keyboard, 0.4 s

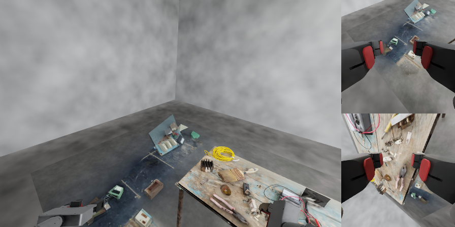R 462 762 451, 21 81 55, -50 57 -65, 106. L -439 832 580, -4 67 74, 100 3 3, 106. Base. Camera 824, 1 40 92, 100 -3 0

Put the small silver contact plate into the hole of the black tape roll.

R> a17 r7 s11 i1 e4 l4
